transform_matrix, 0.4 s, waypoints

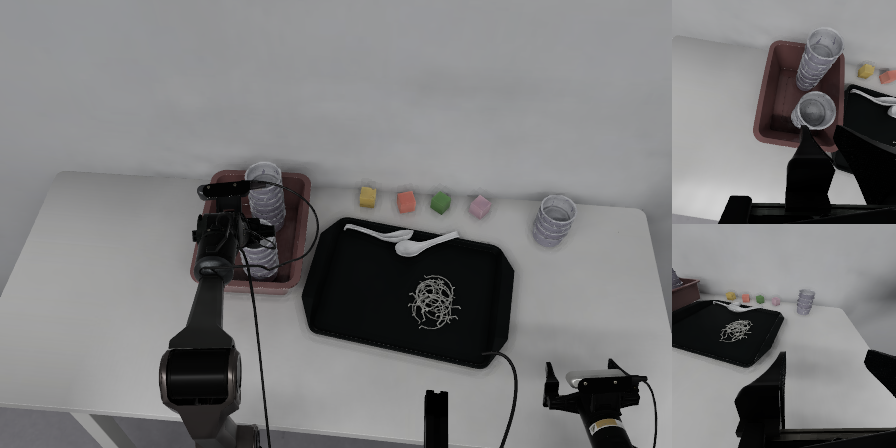R 173 -292 150, 93 5 -37, 9 -99 9, 99. L 371 330 219, 55 4 -83, 12 -99 3, 36. Camera -322 98 1237, 58 4 -81, 7 -100 0
right matrix: 0.365 0.088 0.927 0.173 0.115 -0.992 0.049 -0.292 0.924 0.089 -0.372 0.150; gripper: 0.099
left matrix: 0.827 0.117 0.550 0.371 0.112 -0.993 0.043 0.330 0.551 0.026 -0.834 0.219; gripper: 0.036

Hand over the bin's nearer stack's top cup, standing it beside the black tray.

left matrix: 0.869 0.111 0.482 0.401 0.095 -0.994 0.058 0.344 0.485 -0.005 -0.874 0.199; gripper: 0.030
